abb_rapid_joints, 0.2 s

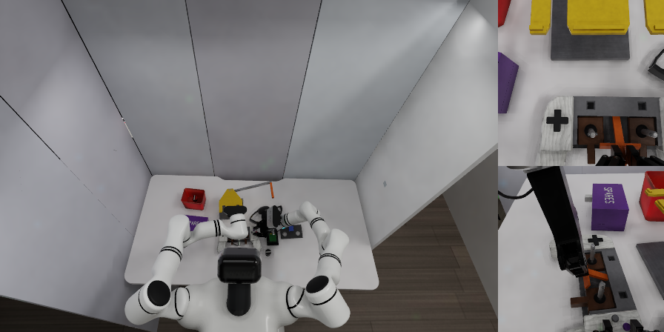R joints 46 99 -123 -32 -67 -62 78, 377 -76 62, 4 68 -74, 100 -6 0, 25. L joints -73 -113 139 69 128 80 -260, 337 9 75, 20 1 -98, 5 -100 0, 10. Camera -121 -16 1337, 57 -2 -82, -1 -100 1
T_ROB_R: MoveAbsJ [46.1,99.5,-123.1,-31.9,-67.0,-62.2,78.4], vmax, fine, tool0;
T_ROB_R: g_MoveTo 24.6;
T_ROB_L: MoveAbsJ [-72.5,-113.1,138.7,68.7,128.4,80.4,-259.8], vmax, fine, tool0;
T_ROB_L: g_MoveTo 10.0;

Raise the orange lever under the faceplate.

T_ROB_R: MoveAbsJ [46.1,99.4,-123.4,-32.1,-67.3,-62.1,78.7], vmax, fine, tool0;
T_ROB_R: g_MoveTo 24.7;
T_ROB_L: MoveAbsJ [-74.0,-112.2,137.4,67.0,127.4,80.3,-257.9], vmax, fine, tool0;
T_ROB_L: g_MoveTo 8.7;
